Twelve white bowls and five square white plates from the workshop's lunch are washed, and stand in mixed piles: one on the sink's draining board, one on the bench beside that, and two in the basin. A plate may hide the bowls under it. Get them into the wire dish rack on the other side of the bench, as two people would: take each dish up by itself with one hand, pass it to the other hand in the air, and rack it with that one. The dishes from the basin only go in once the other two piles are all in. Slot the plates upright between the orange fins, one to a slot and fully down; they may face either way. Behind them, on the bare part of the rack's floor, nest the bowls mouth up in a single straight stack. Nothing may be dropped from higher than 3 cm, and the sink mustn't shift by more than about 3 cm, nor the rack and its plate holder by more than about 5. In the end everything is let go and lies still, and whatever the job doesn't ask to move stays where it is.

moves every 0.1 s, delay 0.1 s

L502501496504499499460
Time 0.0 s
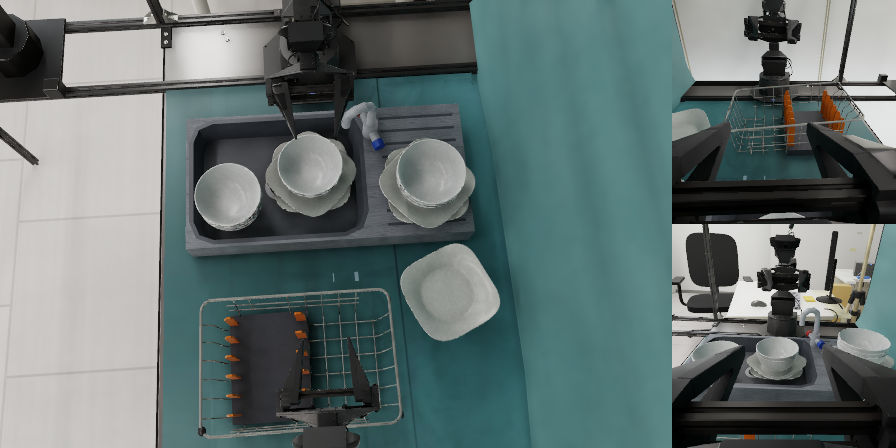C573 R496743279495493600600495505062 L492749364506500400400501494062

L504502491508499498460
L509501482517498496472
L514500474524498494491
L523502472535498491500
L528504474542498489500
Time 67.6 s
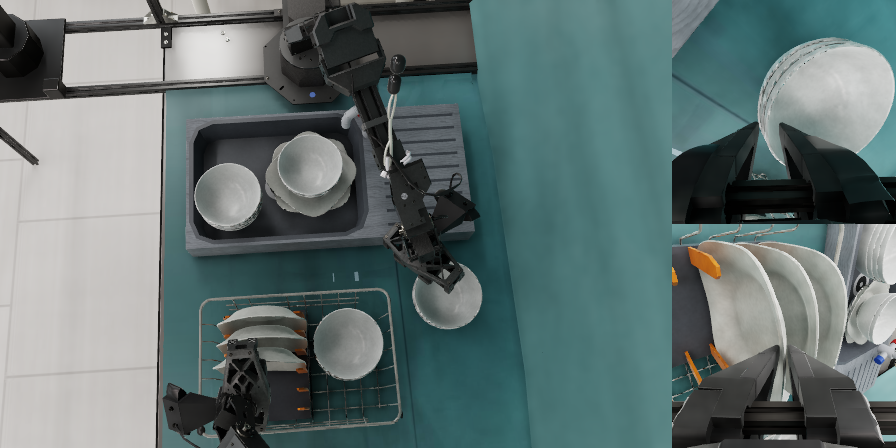C573 R466776276498580560492440579003 L542799316519597485572476435014

R501501501500500500514 L501500500500500500488
R501501501500500500510
R502502500
R502499498 L500493501
R502496496 L500485501
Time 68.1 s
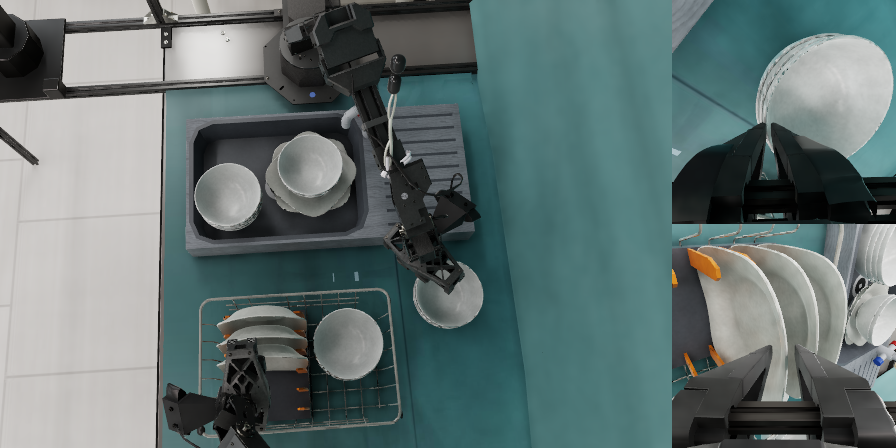C573 R465776276497579561492439579015 L542799315519597485572476435002

R502486490 L499463501
R502477485 L497442500499501499499
R508471495498499501500 L482427505497509498499
R515470508496500501500 L468420509494515497499
R530473530493502502527 L444433517493524497499
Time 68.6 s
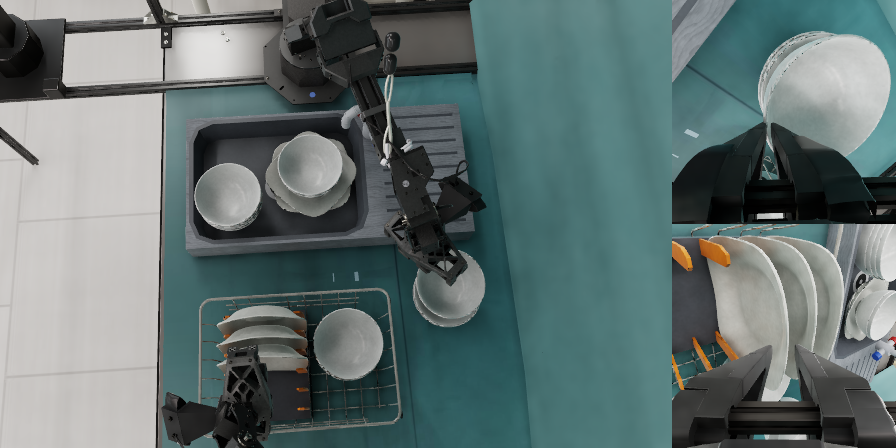C573 R468770273498581558490442581015 L541784318518598487569478431002

R539476545492503502527 L423452524494531498499
R545479556490504503515 L411474528494536499499
R545481559490503503500 L411487530494537499499
R538489554491502503500 L420499529495533500499
R530497549493502503500 L429505527495529500499
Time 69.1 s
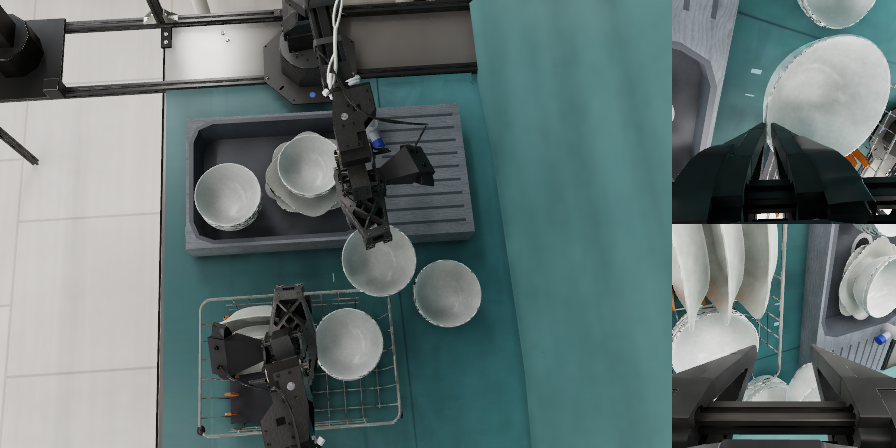C573 R487762293500589546492454589041 L509769330510596473529471409002

R516504534496501502500 L449507520496521500499
R507507521 L464506514497514500499
R501502510 L481504507499507500499
R500497505 L491501503499504500499
R500494503 L495500501
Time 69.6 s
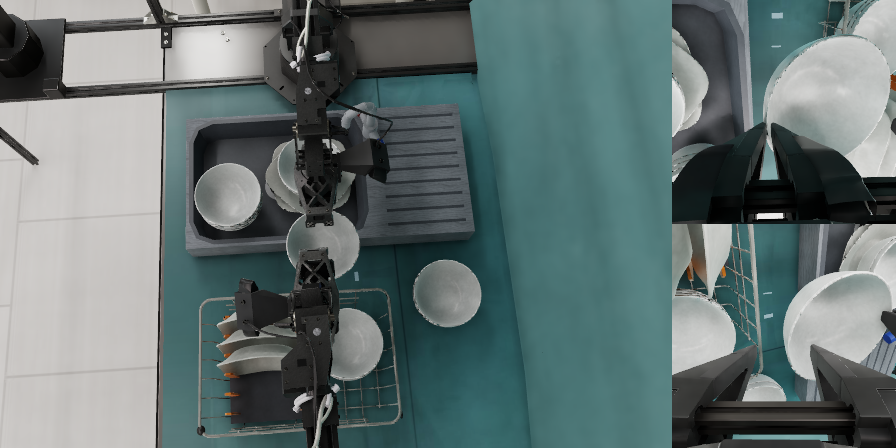C573 R493766304500592540494460592041 L492771337503595468506468406002

R500494502 L496500501
R500494502 L496500501
R500494502 L496499500
R500495502 L497500500
R500496501 L497500500
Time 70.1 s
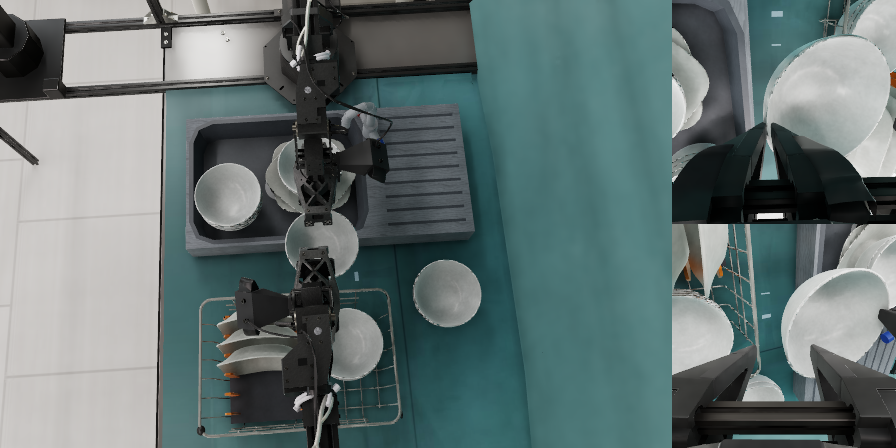C573 R493765305499591540494460591041 L492771337502595467505467406002

R500498500 L498499500
R500498500
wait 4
R502505502499500504500
R504511504498500508500
R504518508498500507500
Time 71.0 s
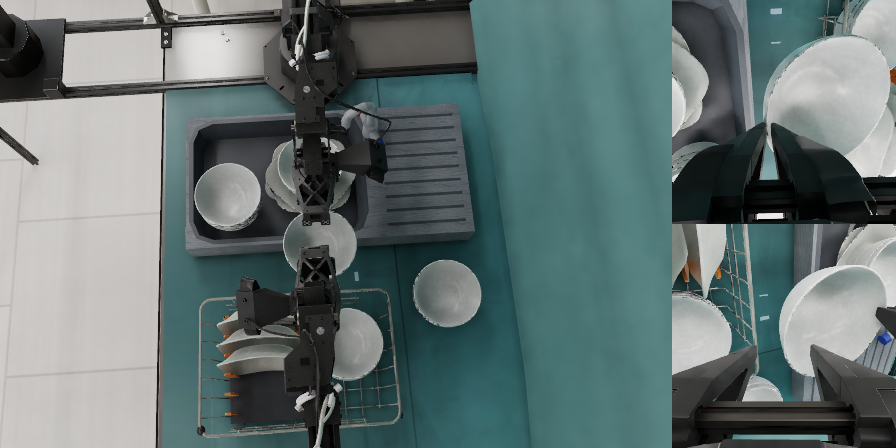C573 R494765305496591541494459591041 L491771337502594467505467406002

R500524511499501504500
R497523508
R497519505
R497514501497499500491
R497512499497499500491
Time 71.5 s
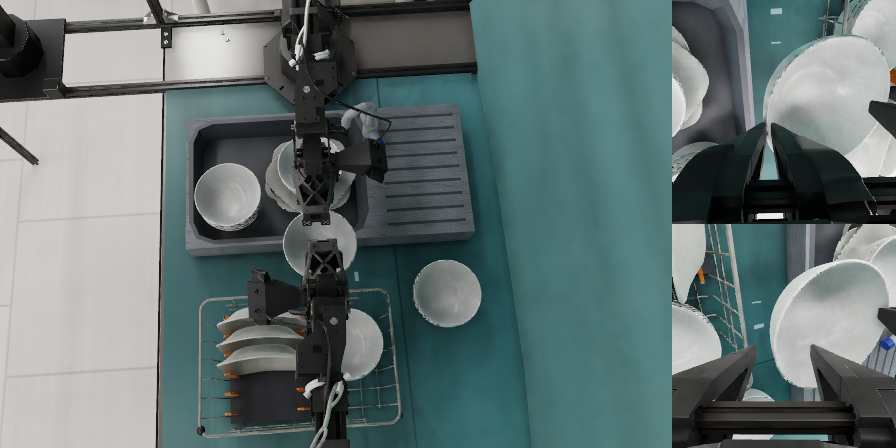C573 R495770309493591542497458591040 L491771337502594467505467406002

R497510498498499500484
R497508498498499500488
R497509498498499500483
R498509497498500500488
R498506498498500500482
